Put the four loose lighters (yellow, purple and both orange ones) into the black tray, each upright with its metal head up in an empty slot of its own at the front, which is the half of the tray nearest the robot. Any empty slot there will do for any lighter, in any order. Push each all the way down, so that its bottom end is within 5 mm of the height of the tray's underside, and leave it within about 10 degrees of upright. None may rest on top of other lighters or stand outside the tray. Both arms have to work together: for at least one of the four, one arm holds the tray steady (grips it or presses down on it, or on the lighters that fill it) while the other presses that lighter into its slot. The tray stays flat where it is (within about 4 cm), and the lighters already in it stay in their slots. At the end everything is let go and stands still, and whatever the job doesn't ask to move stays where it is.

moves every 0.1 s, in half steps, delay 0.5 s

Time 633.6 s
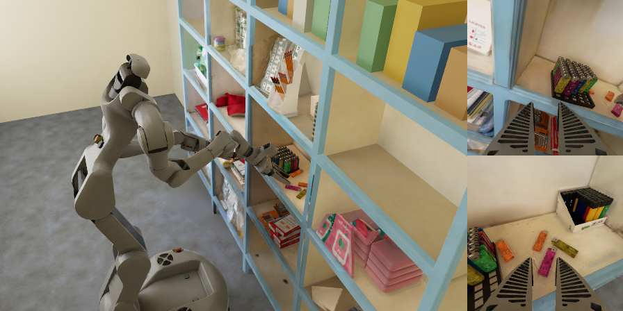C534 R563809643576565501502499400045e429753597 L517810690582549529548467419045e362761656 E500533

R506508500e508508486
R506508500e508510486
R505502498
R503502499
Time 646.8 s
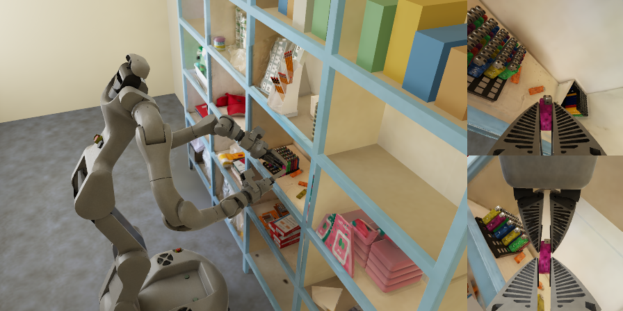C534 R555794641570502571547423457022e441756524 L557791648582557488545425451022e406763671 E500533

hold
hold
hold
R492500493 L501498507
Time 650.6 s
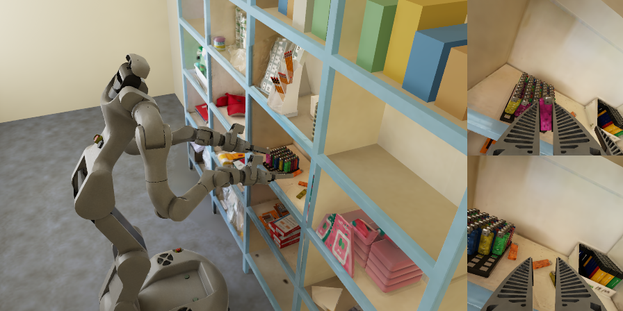C534 R564800642589528536545460420044e430765549 L539789675588541524543450425022e380765670 E500533

R524508516510518517500 L489520523514496497490
R521510517510516517500 L489518522514496497490
R519510516510514517500 L493520519514498497490
R518508514509514514500 L495520517514498497490
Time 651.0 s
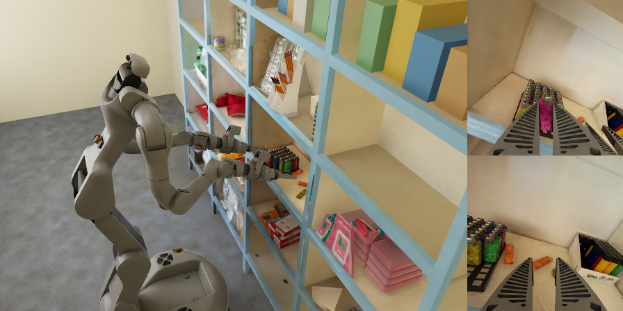C534 R568802644589536527539470413044e432765561 L536790680589535530543457421022e376764672 E500533

R516508513507514514500 L496520516513498499490
R514508514508512512500 L499516513512498498490
R512508513508510512500 L504514510510498497490
R511508511506508511500 L508512507508498497490
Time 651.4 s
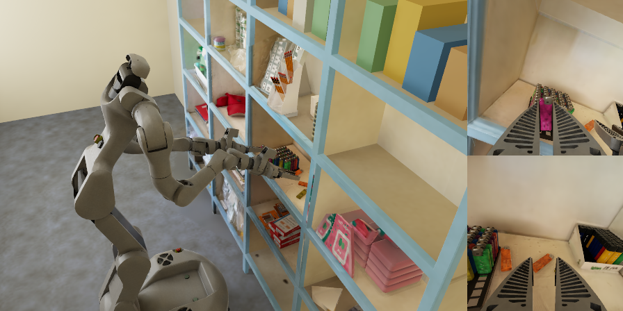C534 R573804645587545519531480407044e435763574 L534793685589529536545464418022e375764673 E500533

R510506508505508509500 L509512506507498499490
R507506509505506509500 L509510504507500499490
R507506509506506507500 L507508503507500499490
R508506507506506507500 L507508503507498499490
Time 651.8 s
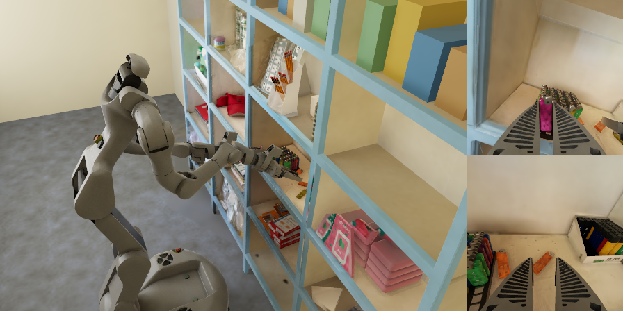C534 R576806646585552513523487404044e438760583 L533796688589524539546470416022e375764674 E500533

R506504507504506506500 L507508503507498499490
R505498509 L506504502
R503502510505502504500e514498501 L504504500
R504506506504504506500e516498502 L504504500
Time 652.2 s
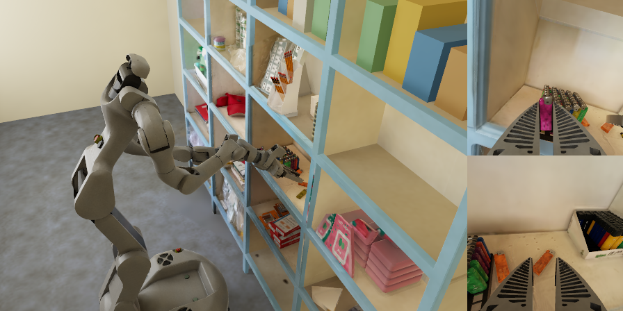C534 R577808647582556511519490402044e440758588 L534798690589522541546472416022e377764674 E500533

R508502501503504503500 L504504500
R506498507503504503500 L504502500
R504500506505504504500 L505504498
R505500509505502504500 L505504498
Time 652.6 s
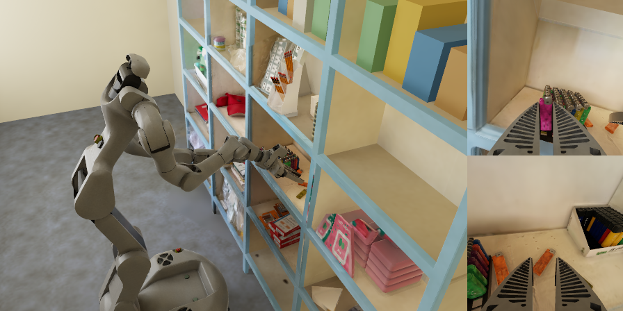C534 R578810647581559509516493401044e441756591 L535799691588519543547475415022e379764674 E500533

R504504506503502503500 L504504500
R504504506503504503500 L504502500
R502502505503504503500 L504504500
R503500508505504504500 L504504500
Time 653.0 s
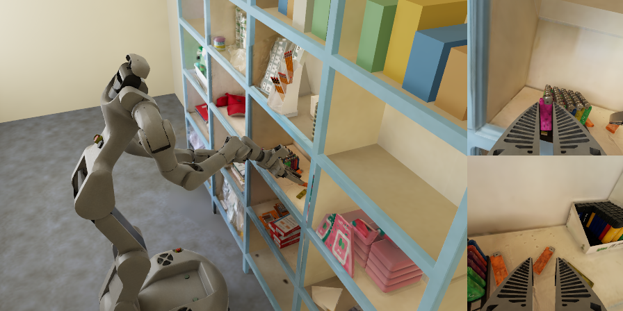C534 R578811647579561507513495401044e443755592 L536800691588519543547475415022e379764674 E500533

R504502506505504504500 L504504500
R504502506 L505504498
R504500506503502503500 L504504500
R504502506503504503500 L504504500
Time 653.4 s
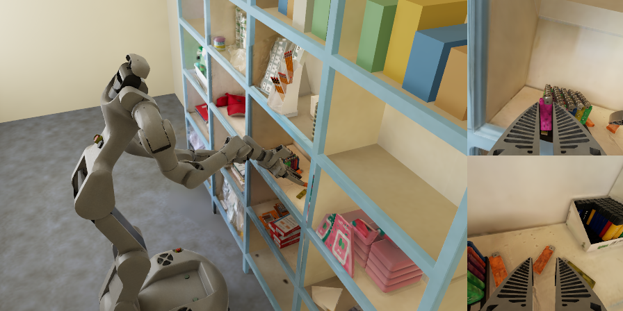C534 R579812647578562506511496401044e444754593 L536801691588519543547475415022e380764674 E500533

R503500508 L504502500
R501498507e510500497 L504502500
R502496505e509502493
R505496504
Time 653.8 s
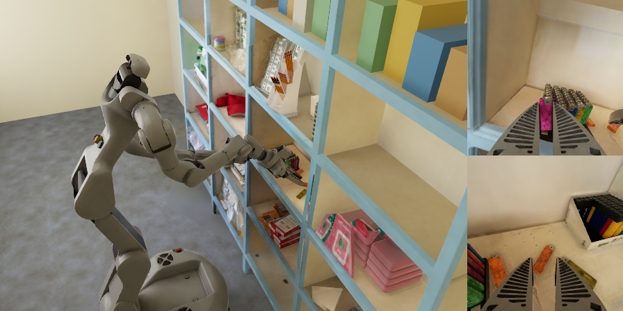C534 R579813647577564505509498400044e445753595 L536801691588519543547475415022e380764674 E500533

R505496504
R503498503
hold
hold
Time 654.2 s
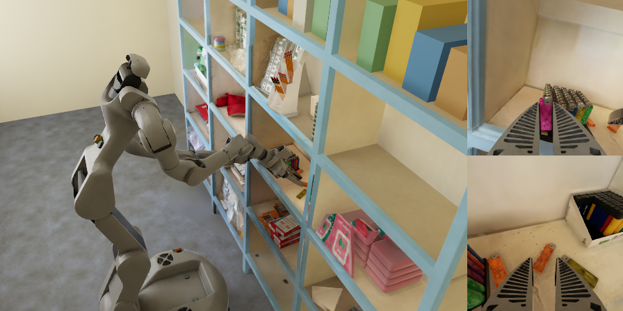C534 R579814647576565504507498400044e446752596 L537801691588519543546475415022e381764674 E500533

hold
hold
hold
hold
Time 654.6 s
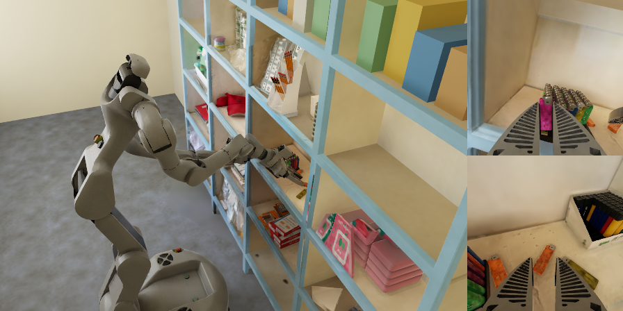C534 R580813647576565505507499400044e447752595 L537802691588519543547475415022e381764674 E500533

R502502505502500501505 L497500497499502504490
R505504509502500501505 L495500496496502505490
R506504511 L494510498
R506504513 L496520500
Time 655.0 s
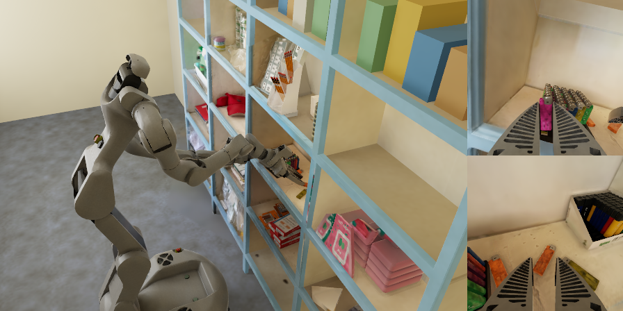C534 R580813647576565505507499400044e447752595 L537802691588519543547475415022e381764674 E500533

R503504510 L496522500
R502506505 L497516501
R500508504 L503510503
R501508503 L507510505
R499508502 L502510505501500503490
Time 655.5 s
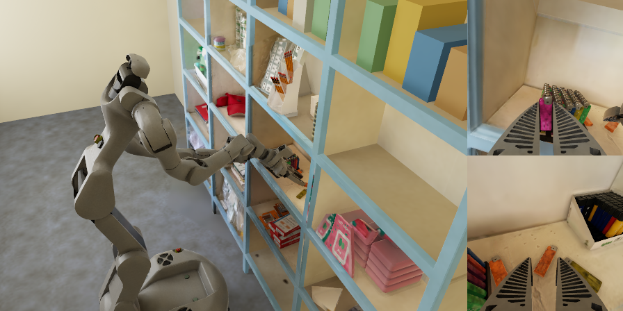C534 R580813648576565505507499400048e448752596 L537801690589520542546475415022e380764674 E500533

R499508502 L497510507503500503490
R499508502 L497508503509500506490
R500508500 L501508498512500507490
R500506500 L502508494513500510490
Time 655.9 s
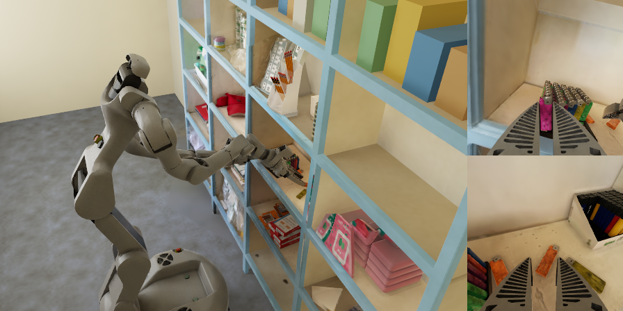C534 R581814649576565505507500400048e448751596 L537803691589521542546475415022e380764674 E500533

R500506500 L502508494512500509490
R500504500 L501506496510500506490
R502504501 L501506496507500505490
Re507504492 L501508498505500504490
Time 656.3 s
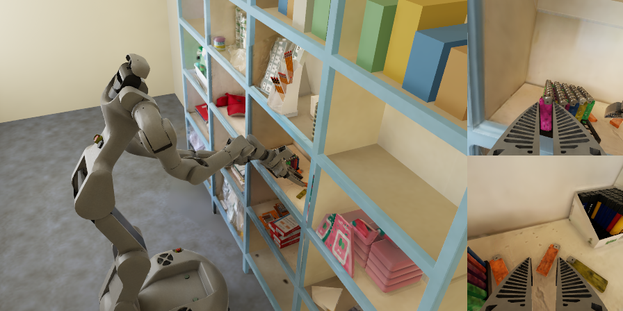C534 R581816650576565505507500400048e448751596 L537804691588521542546479414022e381764675 E500533

R503502499e507504492 L501508496505500504490
R504502495 L501508496505500504490
R501504496 L501508496505500504490
R500504500 L501508496507500505490
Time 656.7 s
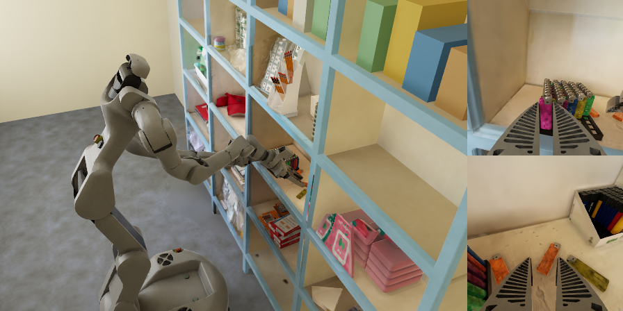C534 R581816650576565505507500400048e449751596 L537805690587522544547487413022e383764675 E500533

R500504500 L501508496507500505490
R501504498 L501508496505500504490
R501504498 L501508496505500504490
R500504500 L501508496505500504490
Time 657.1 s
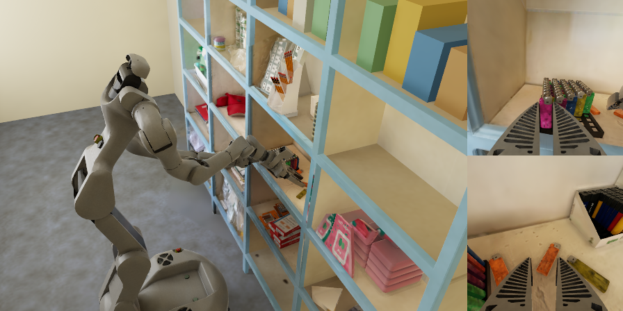C534 R581816650576565505507500400048e449752595 L538806690587522545547491412022e384764675 E500533

R500504500 L501508496505500504490
R500504500 L501508496
L501508498
L499508497
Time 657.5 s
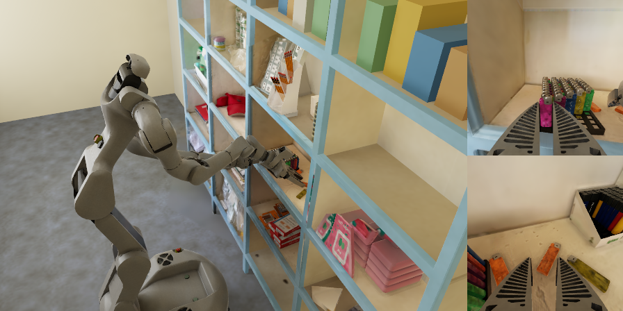C534 R581816650576565505507500400048e449752595 L538806689586522546548495412022e385764674 E500533

L499508497
L499506497
L499506497
L499506497
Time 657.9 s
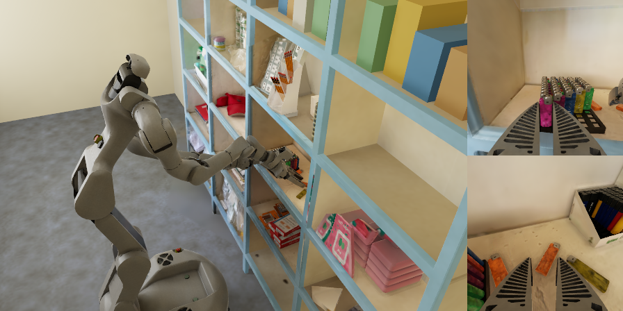C534 R581817649576565505507500400048e449752595 L538807689586522546548498412022e386764674 E500533

L499506497
L499506497
R500502500502500501466 L498502499500500500514
R499500502502500501466 L500496500500500500510
R500500500500500500482 L500496500500500500508
R498504499499500502493
R498504499499500502493 L491500496
R500502500500500500493 L483498493
R501496498 L478500485493502501508
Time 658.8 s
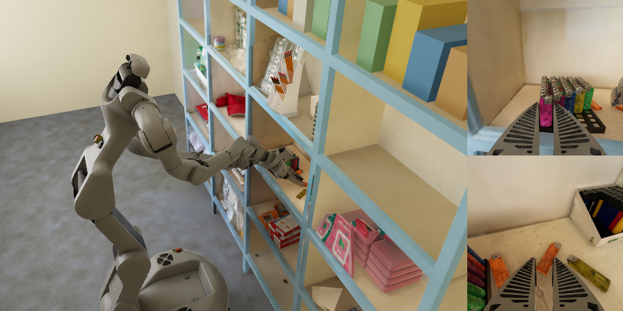C534 R581817650576565506507500400027e449752595 L538807689586522546548498412026e386764674 E500533

R500490500 L478500480486502503508
R500486500 L477502478481502503506
R498492499 L484502485487500501500
R497492497499490502490 L490502483487500501510
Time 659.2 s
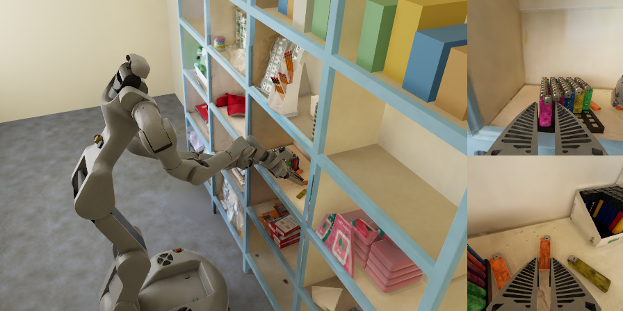C534 R581817650576565506507500400022e449752595 L538806688586522546548498412030e385764674 E500533

R493490495499480504490 L494500476482500502509
R494488489497476503490 L494498472481502503506
R494494487495484502490 L496500479487502501500
R493498486496484500490 L499498480487500501528
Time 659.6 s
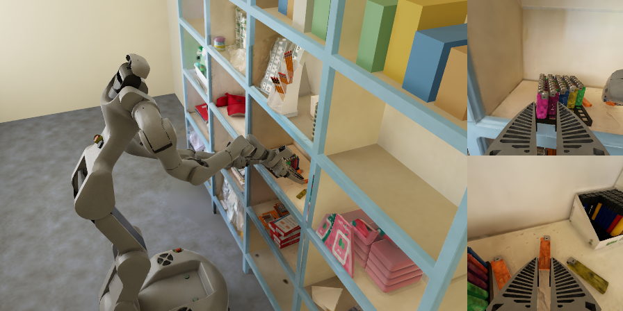C534 R581814650576565506507500400022e449752594 L534806684586527543547491412036e380764673 E500533

R489498489496480499490 L501498475484500502528
R487498484494478498490 L503496471481500503516
R488502487496484500490 L501498481487500501500
R488502487496484499490 L505496483487500501500
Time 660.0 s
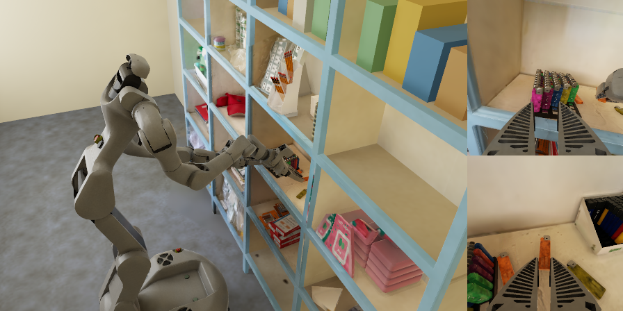C534 R580812650574566514519500402021e450755589 L533805679586532539546483413044e378764671 E500533

R487500489495478496490 L507498477482502502500
R485502483494476493490 L508494473480502501500
R489502485495484496490 L506496481487500501500
R489504485493486495490 L506496479487500501500
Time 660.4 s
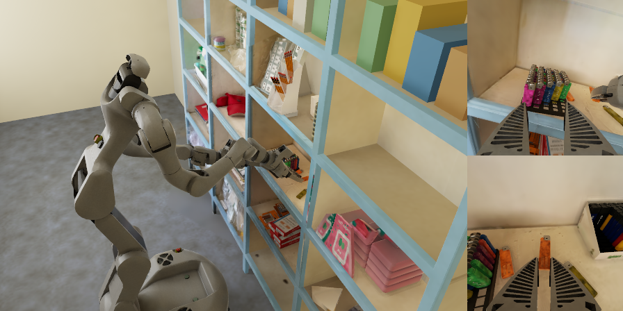C534 R578811648572566521530498405021e451758582 L533805675586537535546476414070e378765669 E500533

R487502490495482491490 L509496478484500502500
R485502483494478489490 L511494477482500502500
R494500483495486491490 L511494483487500501500
R494500483495488491490 L513492484487500501500
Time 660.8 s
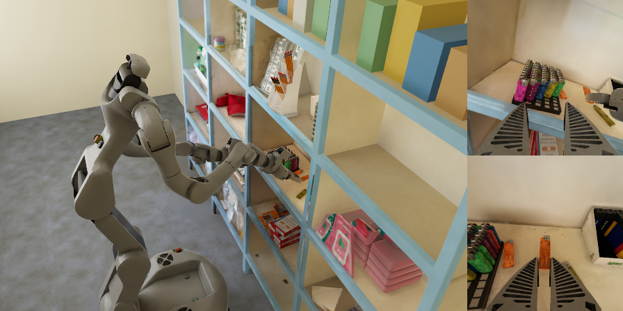C534 R576810646570564530544494410021e452761571 L534804670586541530545466417070e378765667 E500533

R489496489494484487490 L514492480484502502500
R487498484493480484490 L516490476482502502500
R493500486496486490490 L512492485487500499500e510500480
R493500486496488488490 L513492484487500501500e512500481
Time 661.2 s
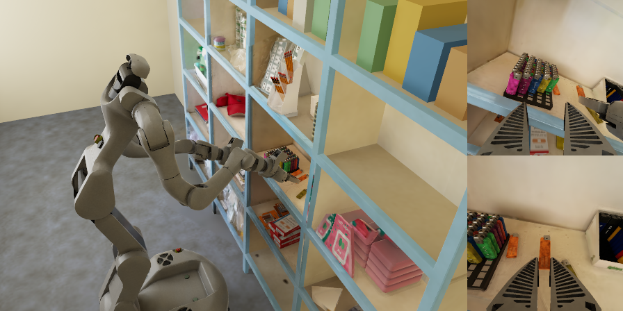C534 R573810644569562537554490416021e451762560 L536804665585545525545459421070e379765664 E500533

R488498491495486485490 L514494480484500502500
R484500485494484483490 L518492477482500502500
R490498487494488487490 L515492484487500499500
R489500489496488488490 L515492484487500501500
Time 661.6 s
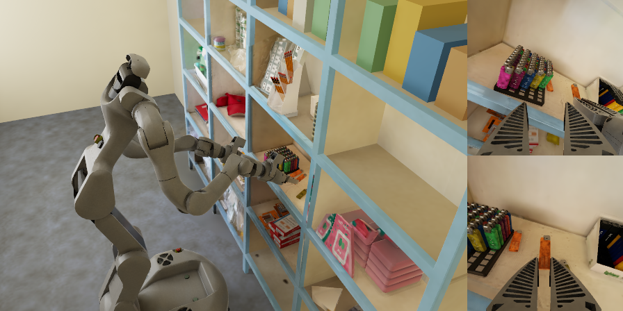C534 R571809642570558543562483423021e451762550 L538803660585549519545451425070e381765662 E500533

R486496492496486483490 L518494481484502502500
R483498489495486481490 L522492478482502502500e527500508
R486500492496490488490 L517496485487500501500e521500517
R486498492497490486490 L517494494487500501500
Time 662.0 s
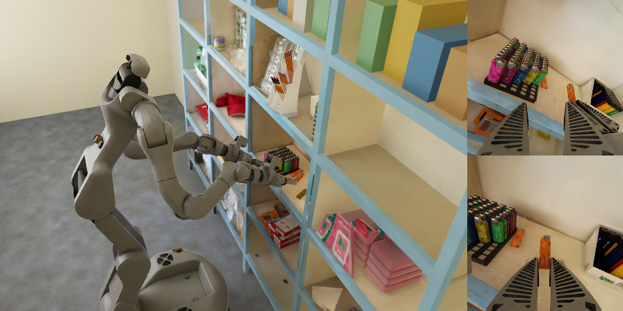C534 R569808640571552548566475429021e449761540 L540802656585551514545445430070e384765659 E500533

R486494492497488481490 L523490490484500502500
R482496491496486479490 L528488490482502502500
R488500493497490486490 L521488491487502501500e523500513
R487500495497492486490 L519488497488500502500e525500519
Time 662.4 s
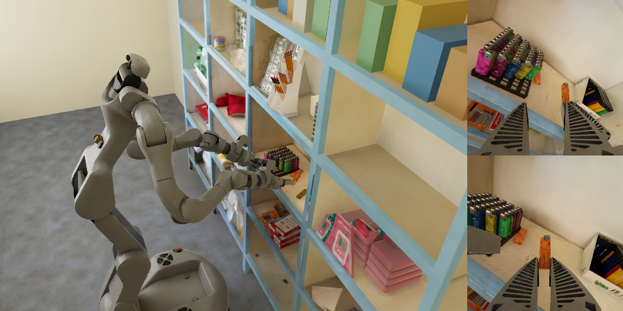C534 R567807638572546552568466436021e447759532 L543801652584554507545438436070e388765658 E500533

R487494495496490483490 L523486501487500501500
R483492493497488481490 L529482503482500502500
R490494494498492484490 L522486500487502501500
R487490499497490480490e488498491 L527480496482502502500
